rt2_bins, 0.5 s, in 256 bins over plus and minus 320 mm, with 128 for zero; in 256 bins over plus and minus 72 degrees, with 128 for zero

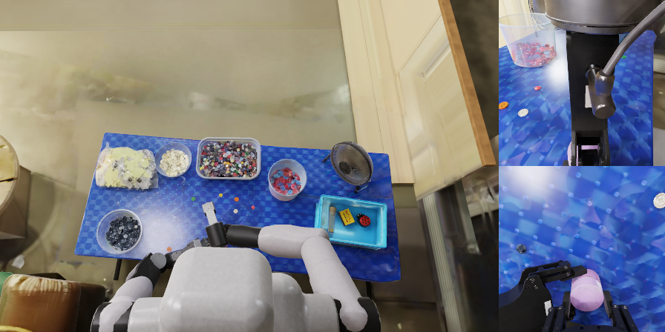R 234 70 49, 0 0 -100, 29 -96 0, 42. L 230 83 17, 30 -82 -48, -94 -34 0, 42. Camera 58 -22 1419, 34 -2 -94, -2 -100 1

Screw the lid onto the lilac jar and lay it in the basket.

0 128 128 127 128 128 121 255 128 128 128 128 128 128 255
